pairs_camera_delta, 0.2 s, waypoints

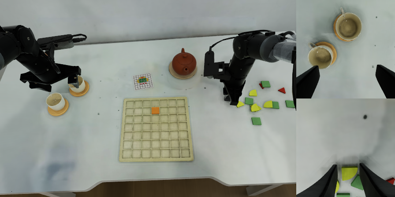R 270 -16 717, 8 53 84, 19 -84 51, 34. L -264 -41 652, 8 38 92, 99 -13 -4, 83. Camera 630, -7 -53 -84

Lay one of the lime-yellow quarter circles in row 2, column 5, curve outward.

R: position x=+0 y=+0 z=+3 rotation rx=+0.3 ry=+0.2 rz=+0.5 grip=+1 | L: position x=+0 y=+0 z=+0 rotation rx=+0.0 ry=+0.0 rz=-0.1 grip=+1
